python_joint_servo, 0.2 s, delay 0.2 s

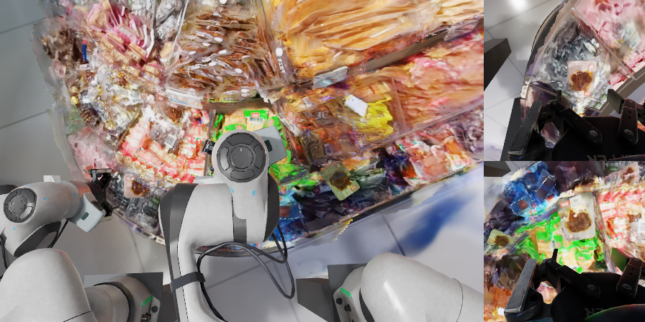R joints -30 -76 83 -149 78 115 26, 320 15 1046, 28 4 -96, 40 90 15, 88. L joints -67 -63 133 -156 120 152 48, 302 366 814, 25 -23 -94, 97 0 26, 78. Camera 78 9 1852, 28 -1 -96, -4 -100 0
right.servo_j([-0.528, -1.324, 1.441, -2.598, 1.359, 2.012, 0.448])
right.gripper.move(0.088)
left.servo_j([-1.172, -1.099, 2.321, -2.721, 2.088, 2.648, 0.838])
left.gripper.move(0.078)

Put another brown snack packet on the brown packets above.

right.servo_j([-0.489, -1.337, 1.516, -2.653, 1.479, 2.081, 0.462])
